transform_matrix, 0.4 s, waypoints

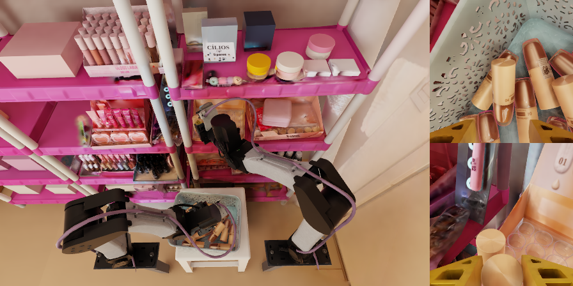R 408 22 109, 83 48 -30, 52 -85 7, 26. L 143 9 -122, 46 -33 -83, -85 -44 -29, 36. Camera -101 -27 742, 55 1 -84, -1 -100 -2
right matrix: 0.223 0.519 0.825 0.408 0.215 -0.852 0.477 0.022 0.951 0.071 -0.302 0.109; gripper: 0.026
left matrix: 0.273 -0.847 0.457 0.143 -0.834 -0.445 -0.326 0.009 0.479 -0.292 -0.828 -0.122; gripper: 0.036

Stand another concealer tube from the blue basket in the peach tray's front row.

right matrix: 0.197 0.502 0.842 0.411 0.190 -0.862 0.469 0.020 0.962 0.068 -0.265 0.119; gripper: 0.013
left matrix: 0.273 -0.847 0.457 0.143 -0.834 -0.445 -0.326 0.009 0.479 -0.292 -0.828 -0.123; gripper: 0.035
